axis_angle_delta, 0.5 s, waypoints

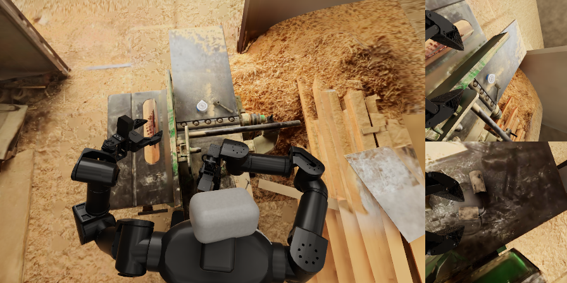R 249 49 32, -33 7 -94, 21 98 0, 47. L 463 292 201, 71 -41 -57, -50 -86 0, 77. Camera 64 24 1174, 34 2 -94, 8 -100 1

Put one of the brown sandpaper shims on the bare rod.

right position: -1.1 0.1 -2.1; rotation: -0.13 -0.92 0.37 1.6; gripper: 0.4
left position: 0.0 0.0 0.0; rotation: -0.01 0.56 0.83 0.1; gripper: 7.8
